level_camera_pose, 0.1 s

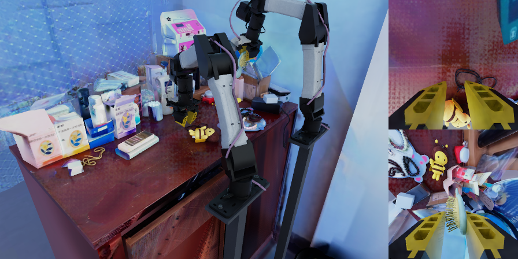R 232 341 1249, -16 96 21, -54 -27 80, 29. L -32 529 975, 0 100 -2, 70 1 71, 31. Camera 564, 0 50 87, 100 0 0
R558585562484596521446473580029 L492632494500600498570501571031

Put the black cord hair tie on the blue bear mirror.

R554595566491599510443487581018 L493637493501600499569500572030
